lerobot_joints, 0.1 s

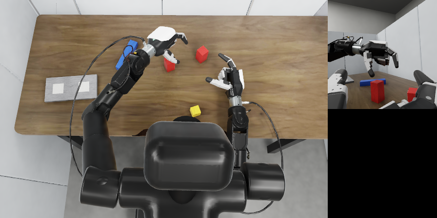R joints 1 -4 -1 -13 14 14 3, 447 -169 128, 48 80 37, 87 -49 -6, 105, tips -4 73 186, -4 199 180, -14 122 115, -33 124 111, -52 127 109. L joints -37 15 -32 12 19 14 -23, 528 -40 121, -12 -68 -72, 86 -44 27, 70, tips 9 95 185, 8 184 179, 17 124 114, 36 124 110, 55 127 108. Camera -38 35 1065, 32 0 -95, -3 -100 -2
{"right_j1.pos": 0.6, "right_j2.pos": -3.7, "right_j3.pos": -1.1, "right_j4.pos": -12.8, "right_j5.pos": 14.5, "right_j6.pos": 13.6, "right_j7.pos": 2.9, "right_grip.pos": 100, "right_thumb_x.pos": -4.4, "right_thumb_y.pos": 72.8, "right_thumb_z.pos": 185.5, "right_index_x.pos": -3.7, "right_index_y.pos": 199.2, "right_index_z.pos": 180.2, "right_middle_x.pos": -14.1, "right_middle_y.pos": 122.2, "right_middle_z.pos": 114.6, "right_ring_x.pos": -33.3, "right_ring_y.pos": 124.3, "right_ring_z.pos": 111.3, "right_little_x.pos": -52.1, "right_little_y.pos": 127.4, "right_little_z.pos": 108.8, "left_j1.pos": -36.6, "left_j2.pos": 14.6, "left_j3.pos": -31.7, "left_j4.pos": 11.6, "left_j5.pos": 19.0, "left_j6.pos": 14.0, "left_j7.pos": -22.6, "left_grip.pos": 67, "left_thumb_x.pos": 9.2, "left_thumb_y.pos": 94.9, "left_thumb_z.pos": 184.9, "left_index_x.pos": 7.9, "left_index_y.pos": 184.2, "left_index_z.pos": 179.3, "left_middle_x.pos": 17.2, "left_middle_y.pos": 123.6, "left_middle_z.pos": 114.3, "left_ring_x.pos": 35.6, "left_ring_y.pos": 123.8, "left_ring_z.pos": 110.1, "left_little_x.pos": 55.0, "left_little_y.pos": 127.4, "left_little_z.pos": 107.7}

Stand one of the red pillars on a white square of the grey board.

{"right_j1.pos": 0.6, "right_j2.pos": -3.7, "right_j3.pos": -1.1, "right_j4.pos": -12.8, "right_j5.pos": 14.5, "right_j6.pos": 13.6, "right_j7.pos": 2.9, "right_grip.pos": 100, "right_thumb_x.pos": -4.4, "right_thumb_y.pos": 72.8, "right_thumb_z.pos": 185.5, "right_index_x.pos": -3.6, "right_index_y.pos": 199.2, "right_index_z.pos": 180.2, "right_middle_x.pos": -14.1, "right_middle_y.pos": 122.2, "right_middle_z.pos": 114.6, "right_ring_x.pos": -33.3, "right_ring_y.pos": 124.3, "right_ring_z.pos": 111.3, "right_little_x.pos": -52.1, "right_little_y.pos": 127.4, "right_little_z.pos": 108.8, "left_j1.pos": -45.0, "left_j2.pos": 12.0, "left_j3.pos": -36.4, "left_j4.pos": 19.3, "left_j5.pos": 21.8, "left_j6.pos": 12.1, "left_j7.pos": -26.7, "left_grip.pos": 66, "left_thumb_x.pos": 9.2, "left_thumb_y.pos": 94.9, "left_thumb_z.pos": 184.9, "left_index_x.pos": 7.9, "left_index_y.pos": 184.2, "left_index_z.pos": 179.3, "left_middle_x.pos": 17.2, "left_middle_y.pos": 123.6, "left_middle_z.pos": 114.3, "left_ring_x.pos": 35.6, "left_ring_y.pos": 123.8, "left_ring_z.pos": 110.1, "left_little_x.pos": 55.0, "left_little_y.pos": 127.4, "left_little_z.pos": 107.7}
